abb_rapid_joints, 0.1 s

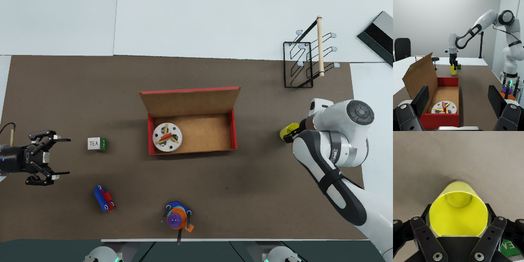R joints 7 12 -9 -119 2 131 -36, 577 -416 66, -1 0 -100, 57 -82 0, 76. L joints 6 0 19 -129 -74 71 131, 466 355 314, 7 -100 0, -100 -7 0, 88. Camera 458 11 882, 15 -2 -99, 1 -100 2
T_ROB_R: MoveAbsJ [6.6,12.0,-8.6,-119.0,1.9,130.8,-36.0], vmax, fine, tool0;
T_ROB_R: g_MoveTo 76.5;
T_ROB_L: MoveAbsJ [5.8,-0.1,18.7,-128.5,-73.9,70.7,131.4], vmax, fine, tool0;
T_ROB_L: g_MoveTo 88.0;

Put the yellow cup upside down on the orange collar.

T_ROB_R: MoveAbsJ [6.6,11.5,-8.6,-119.2,1.8,130.5,-36.0], vmax, fine, tool0;
T_ROB_R: g_MoveTo 36.3;
T_ROB_L: g_MoveTo 87.6;
